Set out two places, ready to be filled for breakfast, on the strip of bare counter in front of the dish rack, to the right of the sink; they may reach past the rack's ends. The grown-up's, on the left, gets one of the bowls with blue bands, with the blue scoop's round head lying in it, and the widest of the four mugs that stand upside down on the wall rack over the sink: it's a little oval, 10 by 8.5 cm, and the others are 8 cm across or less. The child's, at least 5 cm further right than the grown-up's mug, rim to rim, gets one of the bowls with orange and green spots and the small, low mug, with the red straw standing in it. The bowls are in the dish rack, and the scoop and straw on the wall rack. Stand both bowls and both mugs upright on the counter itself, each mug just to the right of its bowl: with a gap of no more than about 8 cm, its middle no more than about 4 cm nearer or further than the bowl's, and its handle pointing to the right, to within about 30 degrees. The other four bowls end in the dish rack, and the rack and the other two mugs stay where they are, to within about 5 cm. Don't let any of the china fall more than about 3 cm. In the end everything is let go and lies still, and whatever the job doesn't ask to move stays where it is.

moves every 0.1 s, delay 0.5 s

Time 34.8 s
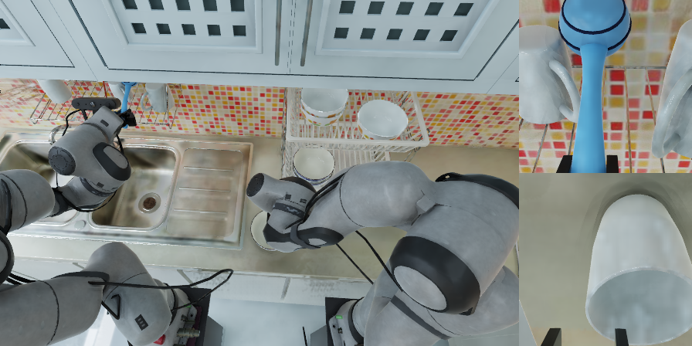C558 R546744342558581495506502600035e567603287 L385688426503548588600501496022e382613275

hold
L498500500
L497501500
L497501501
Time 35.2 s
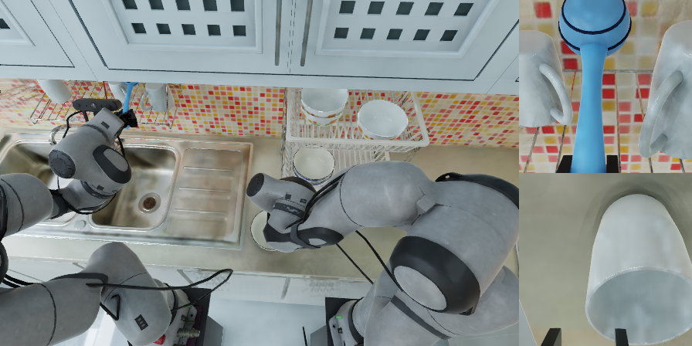C558 R546744342558581495506502600035e567603287 L387687425505546589600501493022e380614273

L497501501
L497501501
L497501501
L498501501
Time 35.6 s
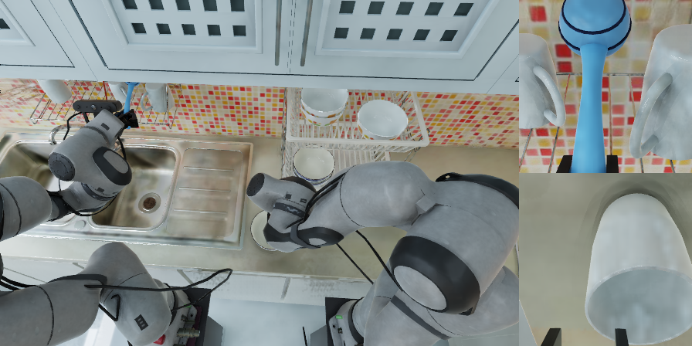C558 R546744342558581495506502600035e567603287 L388686424507545589600500493022e379615272

L498501501
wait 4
L499498501
L500498501
hold
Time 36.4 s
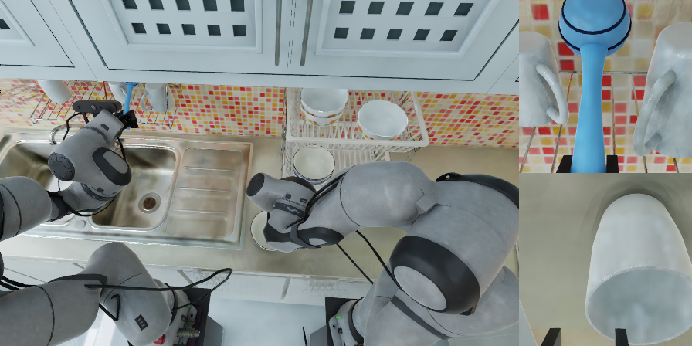C558 R546744342558581495506502600035e567603287 L388686424506545589600500493022e379615272

hold
hold
hold
R504489504500500508500 L501482485
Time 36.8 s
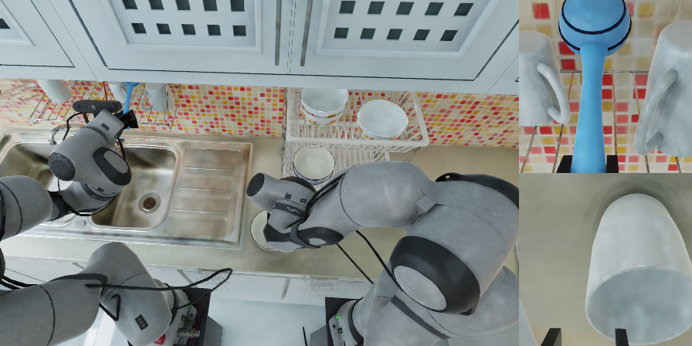C558 R546744342558581495506502600035e567603287 L388687424506545589600501493022e380614272

R509477506500500516500 L501463469
R512470507500499521500 L501457459
R514466504500498523500 L502459454498501498490
R514468500500497523500 L504463454499502497490
R509477495500497518500 L508472463499502496490
R510476495500496520500 L516478461496505498490
R511473497500496522500 L524483458492509499490
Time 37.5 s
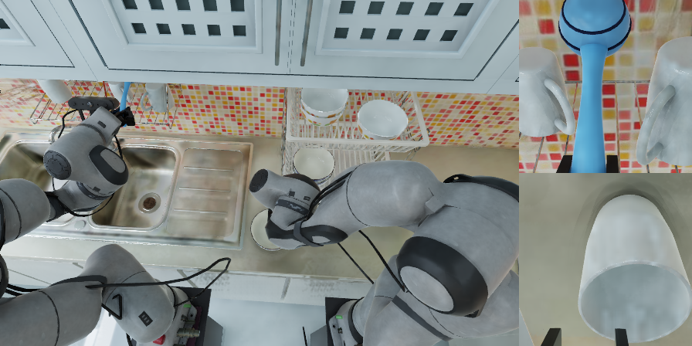C558 R546742345554584495507501600035e572603285 L387680422504545589600503494022e384614266

R511476498500496520500 L523488462492509500490
R512474498501496521500 L527498464489511502490
R511473497501496522500 L532509467486514504490
R512471496500495522500 L538520469483517506490
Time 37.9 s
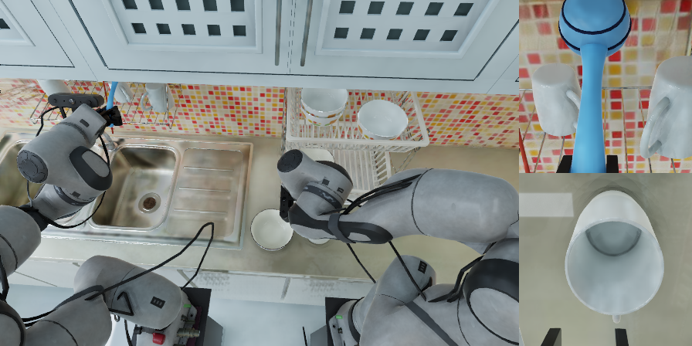C558 R550732347537593496508501600035e591604274 L385669412504547588600504494022e396615248

R512470496500495522500 L538525472481519508490
R510471495500496522500 L537525473481519509490
R507472494499496523500 L535525475480520509490
R505473493499496522500 L534524475480520510490
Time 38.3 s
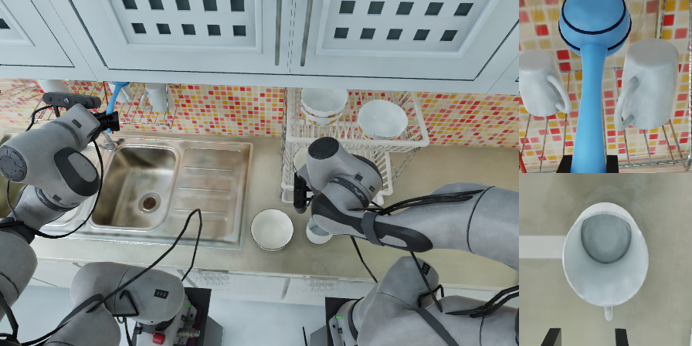C558 R553725349519598498508501600035e606610263 L390667402510555583599505485022e403620237

R504473494499496522500 L534524476480520510490
R502472496500496520500 L535524478480521510490
R502471498501496520500 L536525479479521509490
R500470499502496518500 L537526480479522509490
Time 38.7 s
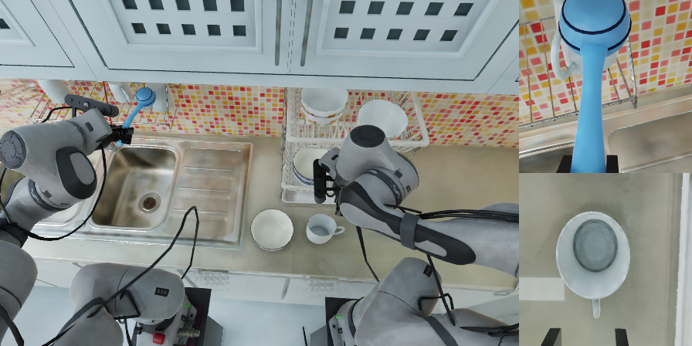C558 R557716352500600501507499600035e618620252 L400675394518571568594507467022e406622233

R499469500502496518500 L537527480479522509490
R499478498501496513500 L527518486485517507490
R498478498502497512500 L527518486487517506490
R496478499503497512500 L529519484487518505490
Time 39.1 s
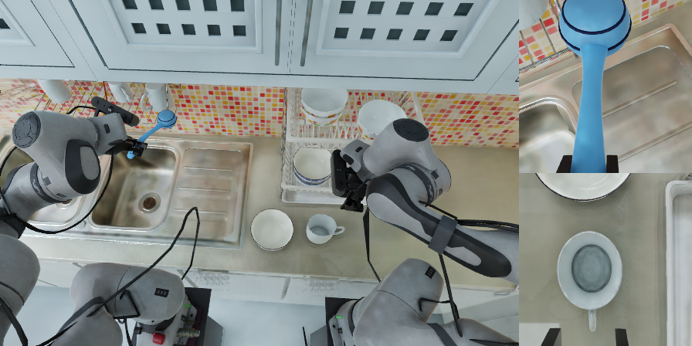C558 R559708353482598504507497600035e626630243 L409683387521584550586508449022e406621235

R496481499502497511500 L527517484489517504490
R496478501503497511500 L531519484489519504490
R495477502504498512500 L533521483490520504490
R495478503504498511500 L532520484491520503490
